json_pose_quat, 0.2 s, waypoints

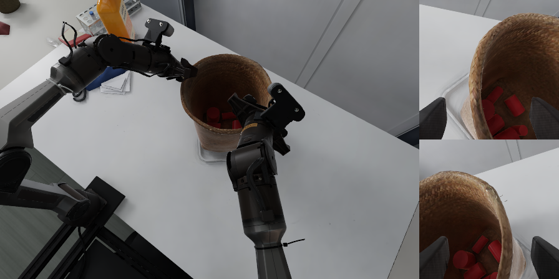R 437 1 292, 75 21 -63, -6 -93 -37, 71. L 452 244 266, 67 -30 -68, -8 -94 33, 72. Camera 157 -50 762, 30 22 -93, 58 -81 0
{"right": {"position": [0.437, 0.001, 0.292], "rotation": [0.161, -0.898, 0.103, -0.397], "gripper": 0.071}, "left": {"position": [0.452, 0.244, 0.266], "rotation": [0.172, 0.916, 0.025, 0.362], "gripper": 0.072}}

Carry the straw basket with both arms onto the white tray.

{"right": {"position": [0.427, -0.007, 0.296], "rotation": [0.141, -0.906, 0.105, -0.386], "gripper": 0.072}, "left": {"position": [0.445, 0.255, 0.289], "rotation": [0.166, 0.913, 0.031, 0.372]}}
